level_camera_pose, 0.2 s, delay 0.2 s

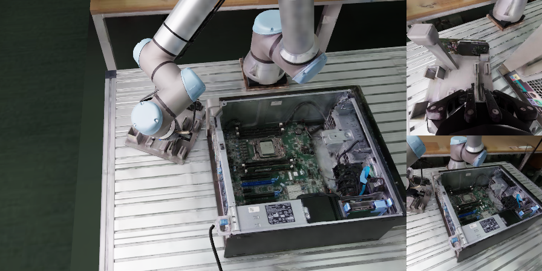R -81 1014 681, 17 88 44, 93 1 -37, 18. Camera 1055, 0 83 55, 100 0 0
R480753420517588544593501463018

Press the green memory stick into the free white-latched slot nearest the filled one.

R480755420517588544593500463000
